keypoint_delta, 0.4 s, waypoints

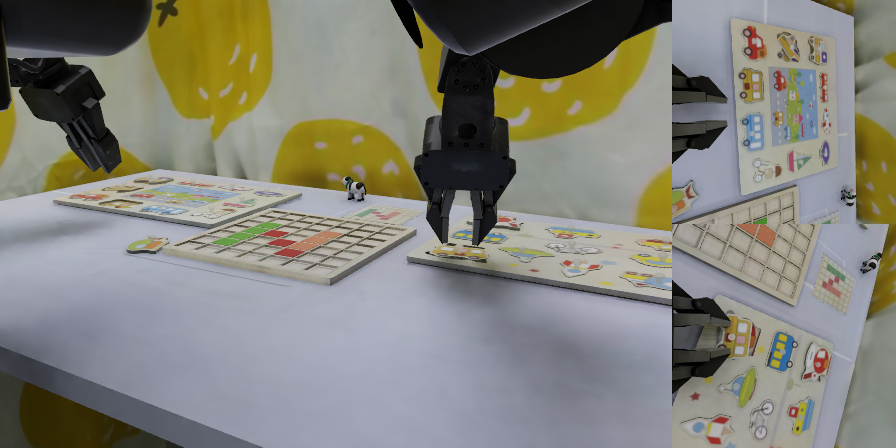R 131 173 654, 9 86 49, 98 0 -19, 25. L -304 131 838, 26 86 43, 85 0 -52, 20. Camera 218, 0 25 97, 100 0 0

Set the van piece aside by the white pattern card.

R504515521493501499502502497 L500500500504500498496500503
